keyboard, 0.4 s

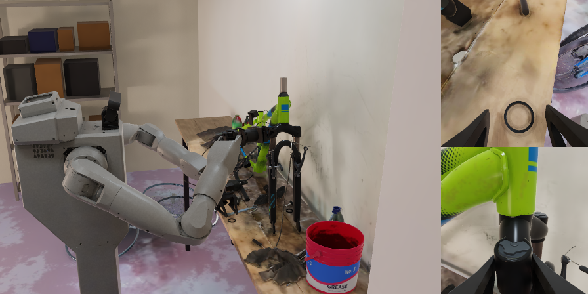R 221 651 1969, 86 2 51, 51 -22 -83, 35. L 48 1032 1951, 44 57 -69, -84 -1 -54, 55. Base. Camera 1067, 0 34 94, 100 0 0

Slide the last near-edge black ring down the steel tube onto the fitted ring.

R> x7 L> d6 f10 s2 l1
